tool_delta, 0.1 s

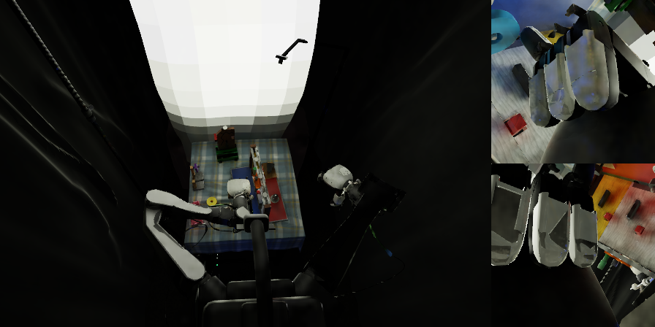R 350 1039 502, -46 89 -8, 37 11 -92, 86, tips 37 132 72, 41 19 87, 26 79 3, 39 82 -12, 57 74 -22. L 8 1103 482, 39 92 6, -18 1 98, 57, tips 20 -114 83, 22 -35 89, 19 -76 14, 35 -76 4, 52 -75 -7. Camera 1162, 1 85 52, 100 -1 0

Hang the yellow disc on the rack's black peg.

R500500500500500500502t500500500i500500500l500500500 L513503472499495502508t500499500i500501500
